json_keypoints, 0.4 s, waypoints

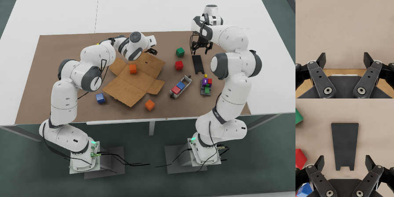R 609 -450 80, -26 0 -97, 0 -100 0, 85. L 664 -77 67, 42 -29 -86, -57 -82 0, 79. Camera -234 -6 1111, 43 -3 -90, -5 -100 1
{"right": {"points": [640.5, -450.0, 195.7, 609.2, -397.0, 80.0, 609.4, -502.5, 79.7]}, "left": {"points": [613.4, -41.8, 170.0, 635.6, -117.3, 66.8, 691.5, -36.1, 66.6]}}

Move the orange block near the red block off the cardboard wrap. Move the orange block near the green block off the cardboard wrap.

{"right": {"points": [640.5, -450.0, 195.7, 609.2, -397.1, 80.0, 609.4, -502.4, 79.7]}, "left": {"points": [612.9, -38.6, 219.9, 629.4, -102.5, 108.3, 674.3, -15.1, 108.1]}}
